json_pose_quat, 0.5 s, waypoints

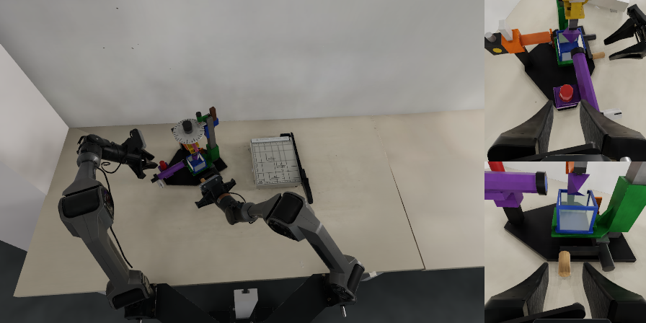R 382 104 9, 75 46 -48, 53 -85 1, 38. L 432 292 115, 23 -56 -80, -92 -38 0, 30. Camera -130 5 992, 53 -3 -85, -6 -100 0
{"right": {"position": [0.382, 0.104, 0.009], "rotation": [0.137, -0.826, -0.241, -0.491], "gripper": 0.038}, "left": {"position": [0.432, 0.292, 0.115], "rotation": [0.176, 0.788, -0.527, 0.265], "gripper": 0.030}}

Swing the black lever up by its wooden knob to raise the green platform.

{"right": {"position": [0.398, 0.119, 0.007], "rotation": [0.148, -0.827, -0.234, -0.490], "gripper": 0.037}, "left": {"rotation": [0.176, 0.788, -0.528, 0.265]}}
